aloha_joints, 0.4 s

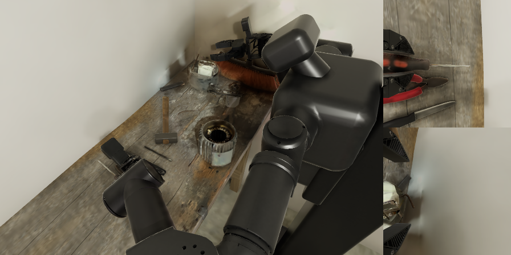R joints 0 -11 -31 -146 -3 68 45, 483 -335 215, 92 26 -28, 27 -96 -1, 103. L joints 93 87 83 -126 109 35 33, 428 355 61, 56 -8 -83, -11 -99 2, 33. Camera -19 613 816, 38 -58 -72, -85 -53 -1
[1.620, 1.511, 1.447, -2.194, 1.901, 0.614, 0.574, 0.32, -0.003, -0.192, -0.544, -2.545, -0.058, 1.179, 0.790, 1.00]

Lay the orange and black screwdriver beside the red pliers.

[1.591, 1.414, 1.421, -2.259, 2.006, 0.649, 0.704, 0.00, -0.003, -0.192, -0.544, -2.545, -0.058, 1.179, 0.790, 1.00]
